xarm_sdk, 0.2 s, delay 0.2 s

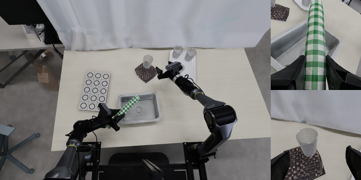R 493 -132 159, 82 42 -39, 45 -89 -3, 84. L 191 124 169, 43 -77 -47, -74 -60 31, 31. Camera 11 59 981, 36 -2 -93, 0 -100 2
right.set_servo_cartesian([492.9, -132.4, 159.5, -175.8, -66.8, 22.7])
right.set_gripper_position(712)
left.set_servo_cartesian([191.0, 124.2, 169.0, 146.5, -55.9, -22.4])
left.set_gripper_position(268)

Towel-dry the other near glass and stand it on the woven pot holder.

right.set_servo_cartesian([466.7, -187.7, 155.3, -177.4, -66.5, 19.0])
right.set_gripper_position(714)
left.set_servo_cartesian([190.9, 124.2, 169.0, 146.5, -55.9, -22.4])
left.set_gripper_position(0)
